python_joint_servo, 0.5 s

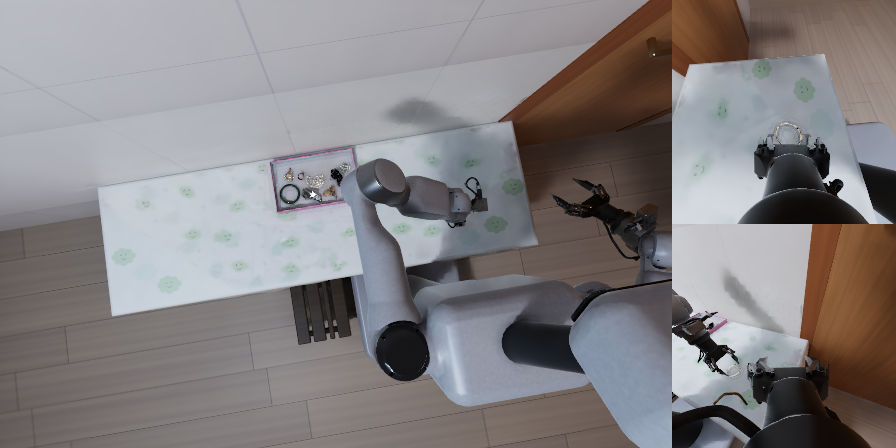R joints -120 58 82 114 31 -20 -51, 288 -438 231, 71 33 -62, 40 -92 -3, 88. L joints 161 91 -79 -92 -81 26 -6, 274 -181 27, -4 -40 -92, -100 9 0, 61. Camera 212 297 1284, 8 -2 -100, -17 -99 0
right.servo_j([-2.095, 1.004, 1.440, 1.987, 0.535, -0.356, -0.886])
right.gripper.move(0.088)
left.servo_j([2.815, 1.582, -1.386, -1.607, -1.416, 0.455, -0.109])
left.gripper.move(0.061)

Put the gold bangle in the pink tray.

left.servo_j([2.761, 1.561, -1.422, -1.671, -1.449, 0.488, -0.122])
left.gripper.move(0.057)
